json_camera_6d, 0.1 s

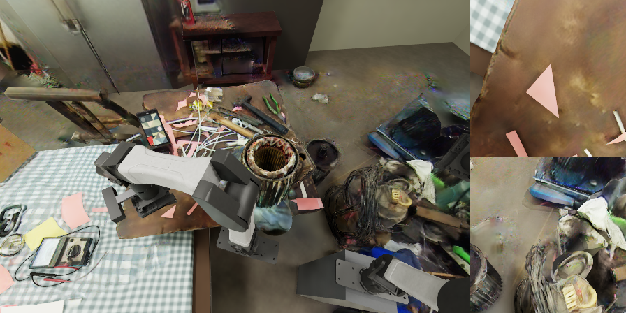R 603 36 581, 46 -16 87, 80 49 -33, 46. L -200 120 647, -3 53 85, -55 -72 43, 49. Camera 728, -1 -54 -84
{"right": {"position": [0.603, 0.036, 0.581], "rotation": [0.378, -0.855, -0.355, 0.803, 0.493, -0.334], "gripper": 0.046}, "left": {"position": [-0.200, 0.120, 0.647], "rotation": [-0.837, 0.451, -0.308, -0.546, -0.717, 0.433], "gripper": 0.049}}

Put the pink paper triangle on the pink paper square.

{"right": {"position": [0.602, 0.036, 0.581], "rotation": [0.377, -0.856, -0.354, 0.804, 0.492, -0.333], "gripper": 0.046}, "left": {"position": [-0.207, 0.134, 0.657], "rotation": [-0.791, 0.519, -0.324, -0.612, -0.662, 0.432], "gripper": 0.050}}
